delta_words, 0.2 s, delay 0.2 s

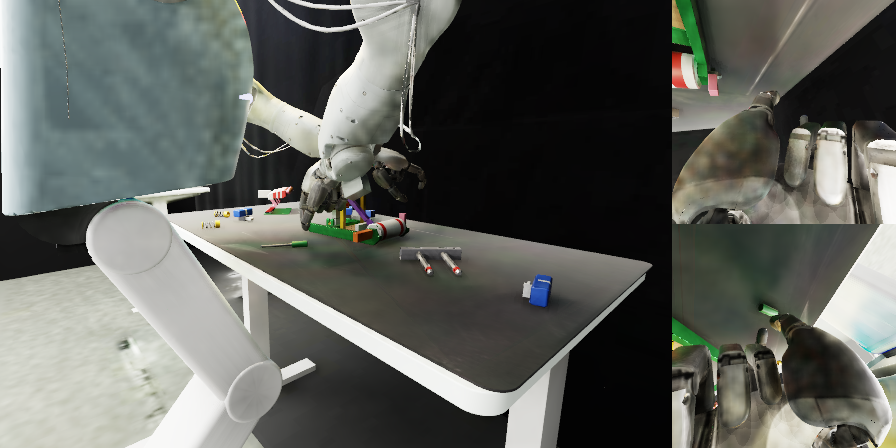R -68 153 757, -29 96 0, 1 0 -100, 14, tips -34 -84 199, -30 -102 197, -18 -75 101, 2 -78 93, 20 -85 82. L 207 99 972, 48 86 18, 73 -50 45, 51, tips -52 71 198, -51 132 199, -21 77 100, 0 79 94, 18 86 83. Camera 200, 0 19 98, 100 0 0

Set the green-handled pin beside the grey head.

R left 2 down 12 cw 6 open 8t499503501i499497501r500500500 L right 0 tipaway 0 open 2t500500500i500500500
